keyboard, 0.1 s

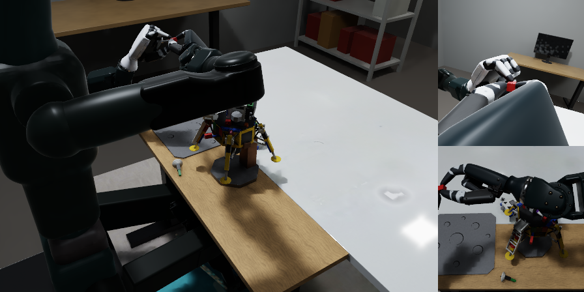R -136 364 1050, -65 0 76, 75 -19 64, 11, tips -31 66 212, -23 95 206, -28 67 143, -46 80 131, -69 90 130. L -144 373 1059, 91 -25 -33, -21 -96 17, 11, tips 9 78 217, 3 111 213, 16 74 153, 34 84 140, 58 94 142. Camera 747, 0 58 81, 100 1 0

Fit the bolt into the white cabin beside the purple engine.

R> x11 L> z23 thumb -1 -6 1 index -1 5 1
